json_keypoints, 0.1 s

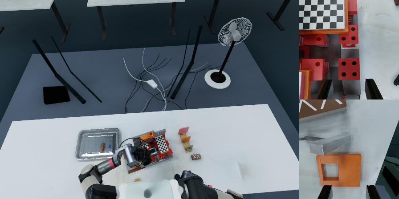R 85 -219 59, 0 0 -100, -99 -16 0, 46. L 295 -19 130, 14 -49 -86, -97 -26 -1, 45. Camera -96 -14 1426, 57 -3 -82, -8 -100 -2
{"right": {"points": [84.4, -218.4, 178.8, 117.0, -213.3, 58.9, 52.1, -224.0, 58.8]}, "left": {"points": [279.0, 39.0, 234.0, 263.8, -27.9, 130.2, 327.0, -10.9, 130.6]}}

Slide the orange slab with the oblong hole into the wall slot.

{"right": {"points": [85.1, -218.8, 175.5, 117.9, -213.7, 55.5, 52.7, -224.4, 55.4]}, "left": {"points": [279.3, 39.1, 234.0, 263.7, -27.8, 130.2, 327.6, -10.7, 130.6]}}
